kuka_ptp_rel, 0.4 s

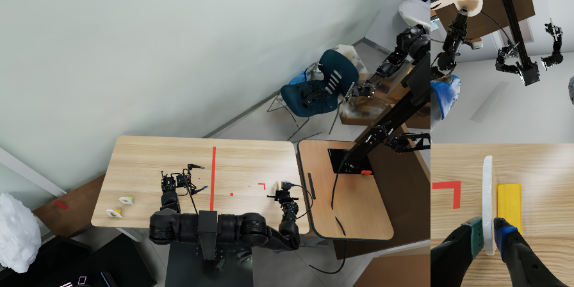R joints -4 46 -3 59 46 21 -16, 302 -383 77, 71 2 -70, -3 -100 -6, 6. L joints -31 -5 -19 29 -78 40 89, 337 34 147, 23 -97 -11, 92 18 34, 94. Camera -179 -13 1290, 54 0 -84, 3 -100 2

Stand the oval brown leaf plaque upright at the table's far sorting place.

R: PTP_REL {A1 1.80, A2 -0.86, A3 -1.33, A4 -2.89, A5 -1.21, A6 0.82, A7 1.71}
R: GRIP(0.0)
L: GRIP(94.6)
